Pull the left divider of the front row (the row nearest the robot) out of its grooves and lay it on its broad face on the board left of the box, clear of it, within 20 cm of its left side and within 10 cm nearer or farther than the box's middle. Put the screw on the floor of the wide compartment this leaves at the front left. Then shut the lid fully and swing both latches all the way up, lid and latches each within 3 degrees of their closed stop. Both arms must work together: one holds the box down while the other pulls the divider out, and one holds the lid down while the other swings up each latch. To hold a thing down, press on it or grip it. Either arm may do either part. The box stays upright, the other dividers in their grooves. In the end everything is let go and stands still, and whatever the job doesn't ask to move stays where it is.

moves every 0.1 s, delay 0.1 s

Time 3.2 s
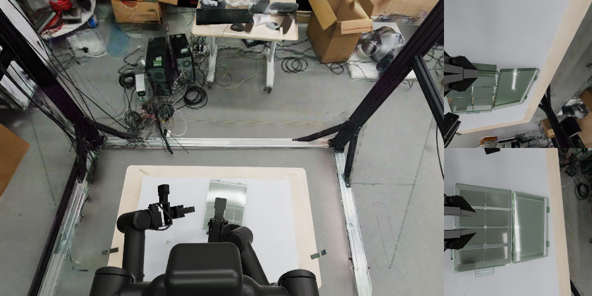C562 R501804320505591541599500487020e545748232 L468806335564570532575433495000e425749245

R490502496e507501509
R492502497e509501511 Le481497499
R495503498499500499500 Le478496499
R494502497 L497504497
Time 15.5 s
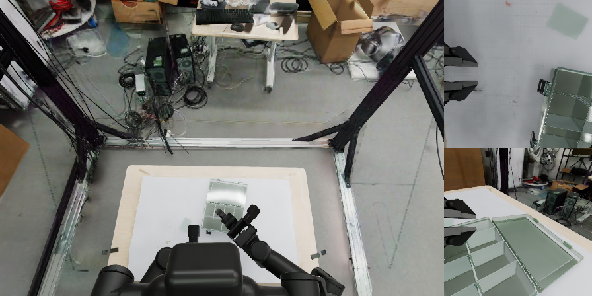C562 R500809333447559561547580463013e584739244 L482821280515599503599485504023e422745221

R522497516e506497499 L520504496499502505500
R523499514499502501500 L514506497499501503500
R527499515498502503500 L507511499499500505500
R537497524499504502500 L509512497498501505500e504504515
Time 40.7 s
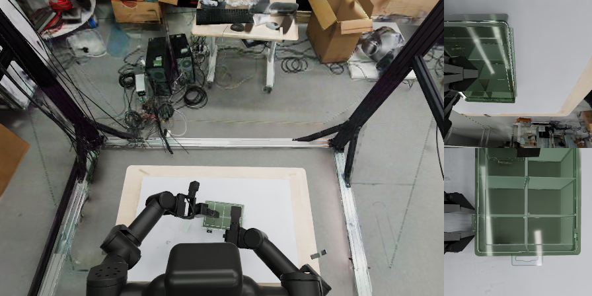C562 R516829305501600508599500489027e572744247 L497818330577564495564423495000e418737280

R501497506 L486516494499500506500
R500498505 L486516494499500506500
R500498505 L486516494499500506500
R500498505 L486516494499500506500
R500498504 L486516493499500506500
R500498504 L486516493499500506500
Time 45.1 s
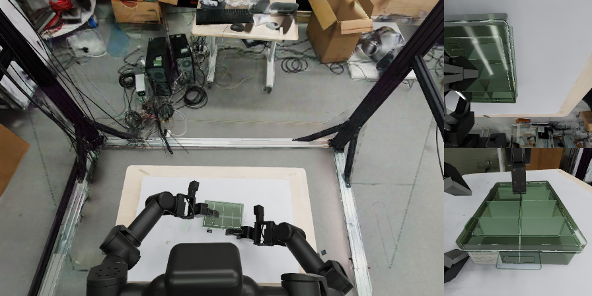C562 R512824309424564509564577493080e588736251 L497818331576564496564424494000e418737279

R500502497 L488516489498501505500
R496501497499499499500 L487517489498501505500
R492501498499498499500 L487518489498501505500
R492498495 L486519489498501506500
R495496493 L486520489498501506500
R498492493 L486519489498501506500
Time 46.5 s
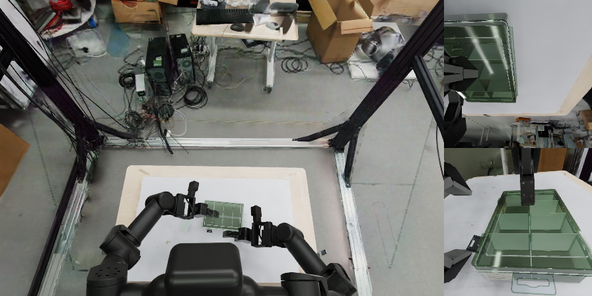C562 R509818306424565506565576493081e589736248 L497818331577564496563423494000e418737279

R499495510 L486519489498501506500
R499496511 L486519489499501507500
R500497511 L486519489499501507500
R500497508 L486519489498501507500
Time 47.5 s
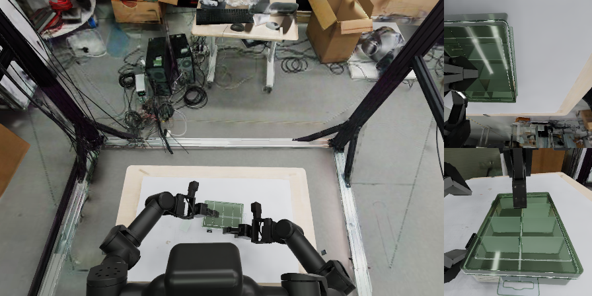C562 R509817309424565506565576493081e589736250 L497818331577564496563423495000e418737279

R500499502 L486519489498501507500
R500499502 L486519489498501507500
R500499502 L486519489499501507500
R500499502 L486519489499501507500
R500499502 L486519489498501506500
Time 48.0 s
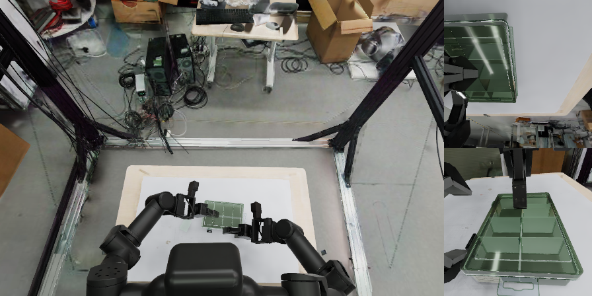C562 R509817309424565506564576493081e589736250 L497818331577564496563423495000e418737279

L486519489498501506500
L486519489498501506500
L486519489498501507500
L486519489498501507500
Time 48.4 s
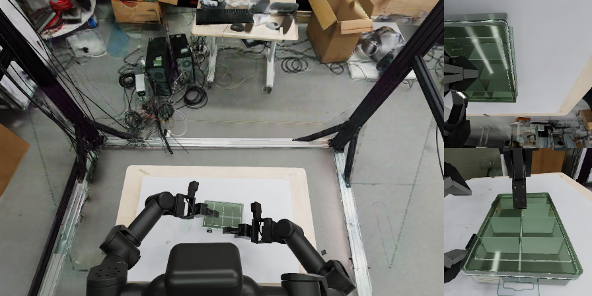C562 R509817309424565506564576493081e589736250 L497818331577564496563423495000e418737279

R499501493501504501500 L486519489498501506500
R498502485501508500500 L486519489498501506500
R484507485499508500500 L486520486498501506500
R470512487498507500500 L487520484499501507500
R467511493498506501500 L487520484499501507500
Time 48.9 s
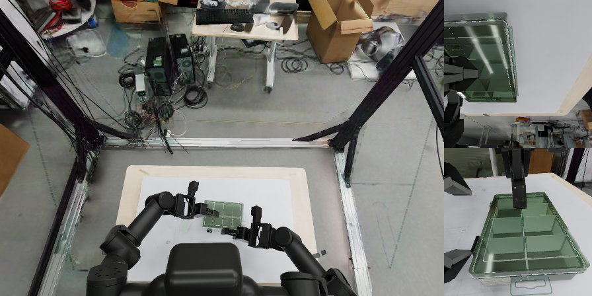C562 R506818309425565516564576488081e587737244 L497818331577564496563423494000e418737279

R468512491498505501500 L487520482498501506500
R470513494498505500500 L487520480497501506500
R471511492498504500500 L488521479497501506500
R484508492 L487521481497501506500
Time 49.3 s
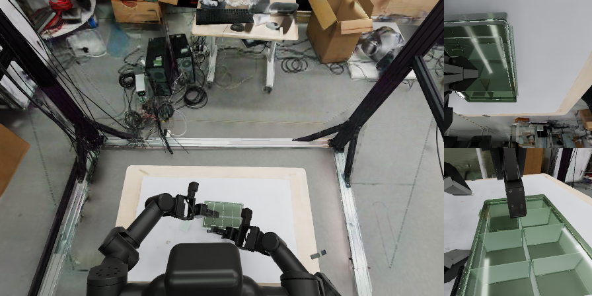C562 R493821310427564523561577483081e579742242 L497818330577564498564423494000e417738278

R487507494 L487521481497501506500
R487508497 L488521480497502506500
R485506498 L488521480497502507500
R488506498e487504501 L488521480497502507500
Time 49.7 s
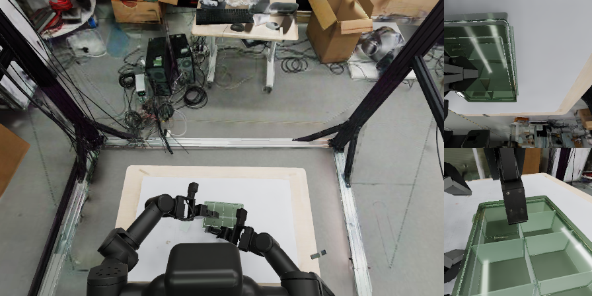C562 R488822311427564524561577481081e574744242 L497818330577564498563423494000e416738277

R491505496e490503500 L488521479496502506500
R493505497 L487521480496501506500
R495507497 L487521481496501506500
R493506496 L487521482497502506500
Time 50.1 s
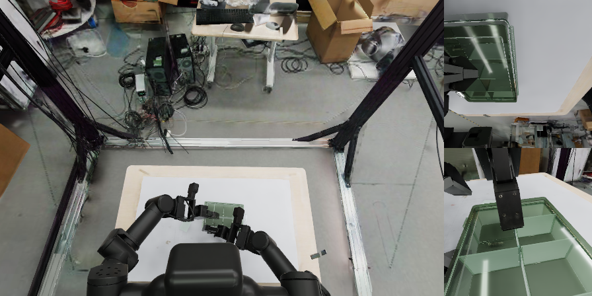C562 R485823313427564524561577481081e571745244 L497818329577564498564423494000e416739276

R492506496 L487521482497502506500
R493506496 L487521482497502506500
R495504495 L487521483497502506500
R499504495 L487521483497502506500
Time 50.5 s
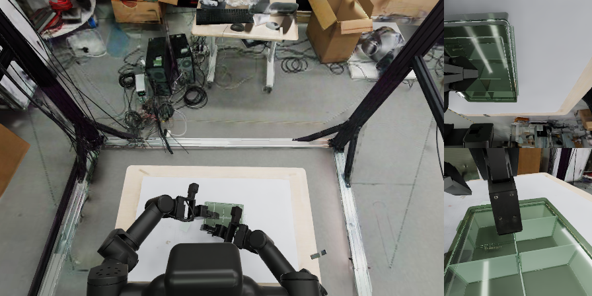C562 R483824314426564523561577481081e569745245 L497818329577564498563423494000e416739276

R500504495 L487521483497502507500
R500504495 L487521483497502507500
R500504495 L487521483497502507500
R500504495 L487521483497502507500
R500504495 L487521483497502507500
R500504495 L487521483497502507500
R498503495 L487521483497502507500
R496501494499498499500 L487521483497502507500
R495501492 L487521483497502507500
R495501490 L487521483497502506500
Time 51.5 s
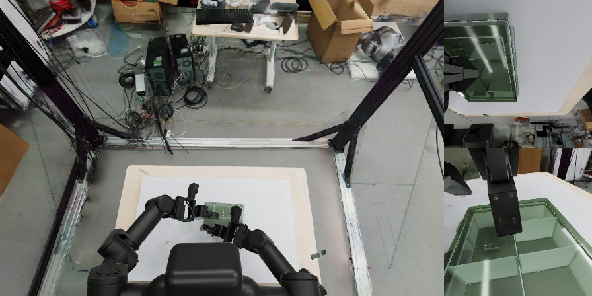C562 R483824314427564523562577481082e568745245 L497818329577564498563423494000e416739276

R494501488 L487521483497502506500
R493500485 L487521483497502507500
R493498485 L487521483497502507500
R493496485 L487521483497502507500
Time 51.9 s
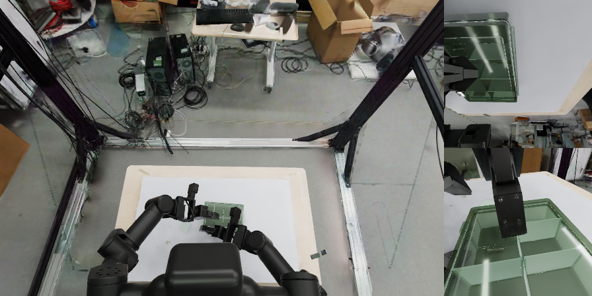C562 R482824312427565523562576482082e569745244 L497818329577563498563423495000e416739276

R495493487 L487521483497502507500
R496491488e507498496 L487521483497502507500
R498492492e508498498 L487521483497502507500
R499493492 L487521483497502507500
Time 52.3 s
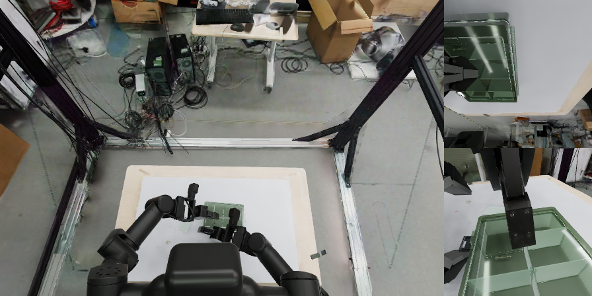C562 R481820310427564523561577481082e570745242 L497818329577563498563423495000e416739276

R497493497 L487521483497502507500
R497495499 L487521483497502507500
R498498501 L487521483497502507500
R497498502 L487521483497502507500
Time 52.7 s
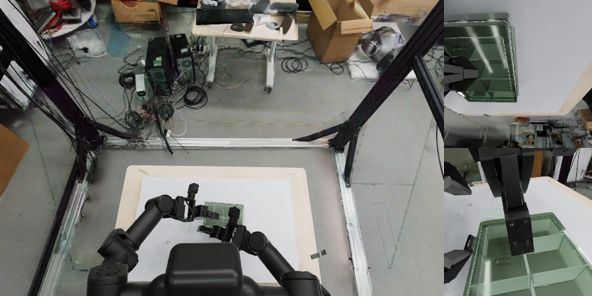C562 R480817311427564522562576482082e571745243 L497818329577563498563423495000e416739276

R498500500 L487521483497502507500
R499502500 L487521483497502507500
L487521483497502507500
L487521483497502506500
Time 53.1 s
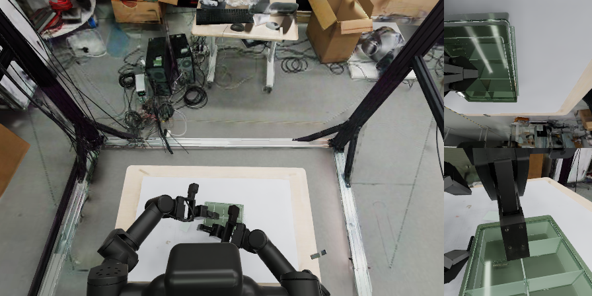C562 R480816312427564521562577482082e571745244 L497818329577564498563423495000e416739276

L487521483497502506500
L487521483497502507500
L487521483498502507500
L487521483498502507500
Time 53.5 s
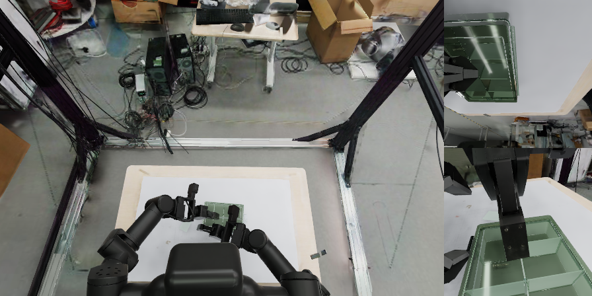C562 R480816312427564521562577482082e571745244 L497818329577563498563423495000e416739276

L487521483497502506500
L487521483497502506500
L487521483497502507500
L487521483497502507500
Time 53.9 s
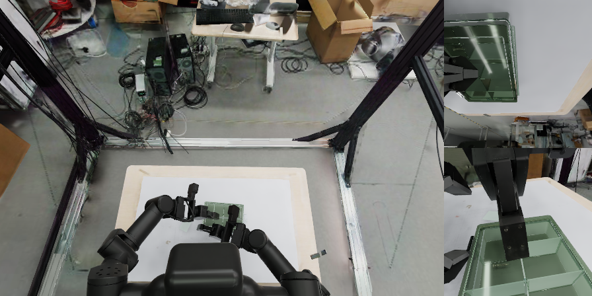C562 R480816312427564521562577482082e571745244 L497818329577563498563423495000e416739276

L487521484497502507500
R507500492500499499500 L492508489498501505540
R514499484 L497494494499501502540
R519500478499499498500 L501484499500500500536
R513503478498499498500 L499489502500499500518
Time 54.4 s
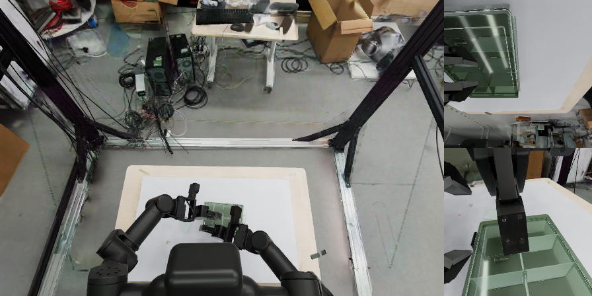C562 R482815311427565522562576483082e573744242 L498816328577563497563423494025e416739276

R519502484497498496500 L488485502500499499506
R529501487497496495500 L475482500
R537501489498496494500 L466481502
R523502490499497496500 L479488501
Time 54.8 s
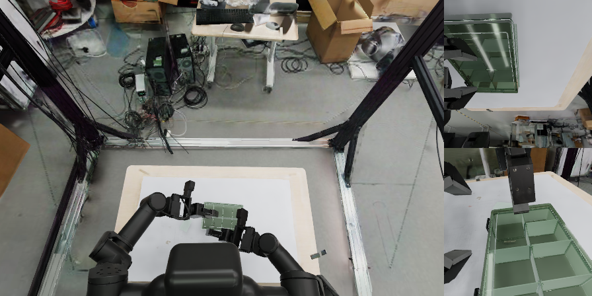C562 R493815306430569518567572483082e580741239 L492809328577563497563423495042e410738274

R521501488499497496500 L480487501
R528499486498496495500 L476482499
R534500488498497493500 L470481502
R522501490498498495500e510494494 L480487501
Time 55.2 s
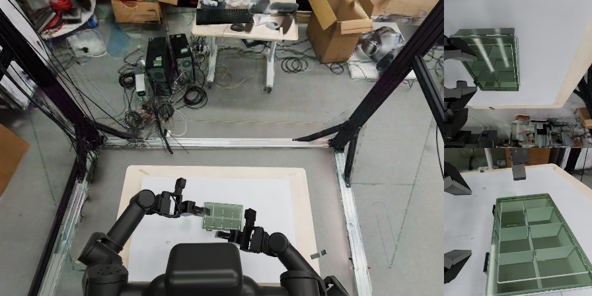C562 R502814304433573516571569484082e587738238 L484803329577563497563423495042e404735272

R518485487498497496500 L482475500
R522469485497496494500 L479459499
R516478489499497496500 L483471503
R504495492 L493492501
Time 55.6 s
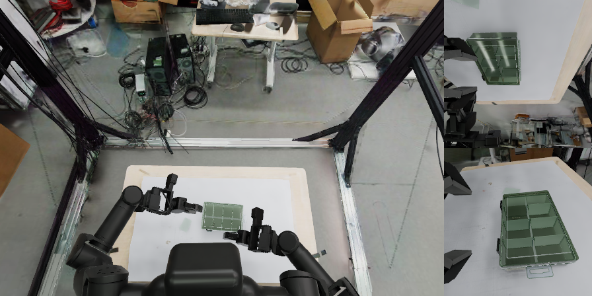C562 R512806301439578512577562485082e594733236 L475790330577563497563423495042e396732271

R499504491 L499501498
R500503493 L499501498
R500503493
R500503493
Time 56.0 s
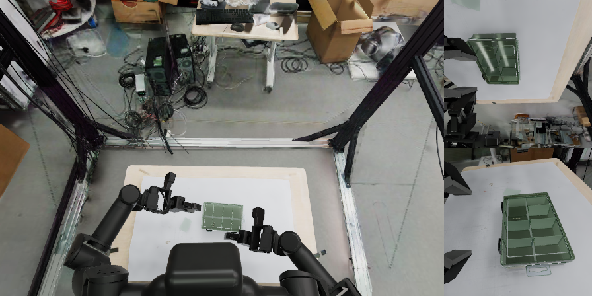C562 R513805301439579512577562486082e595732235 L475789330577564497563423495042e395731270

R499502495
R499502496
R500501498
hold
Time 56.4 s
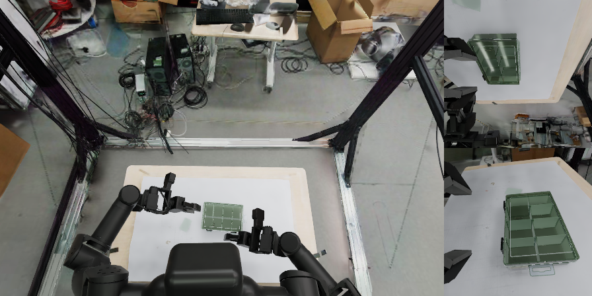C562 R512806299439579511577562486082e595732235 L474790330577564497563423495042e395731270

hold
hold
hold
hold
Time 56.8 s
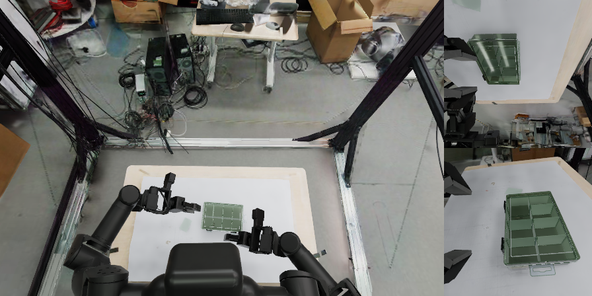C562 R512806299439579511577562486082e595732235 L474790330577564497563423495042e395731270

hold
hold
hold
hold
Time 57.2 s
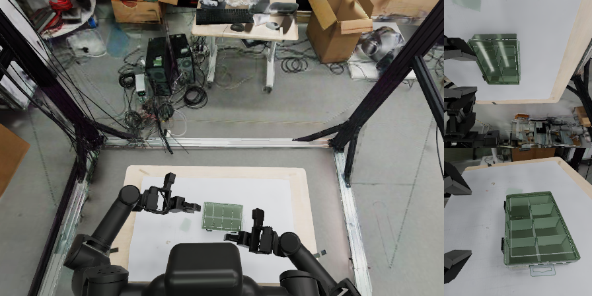C562 R512805299439579511577562486082e595732235 L474790330577564497564423495042e395731270

hold
hold
hold
hold
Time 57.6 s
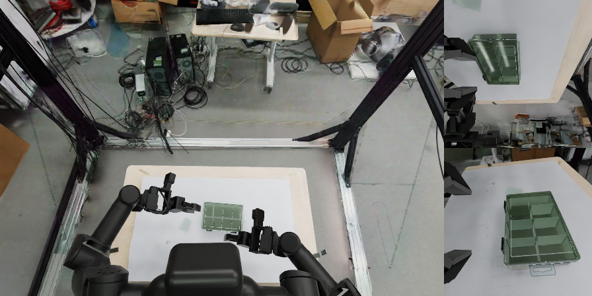C562 R512806299439579511577562486082e595732235 L474790330577564497564423495042e395731270

done
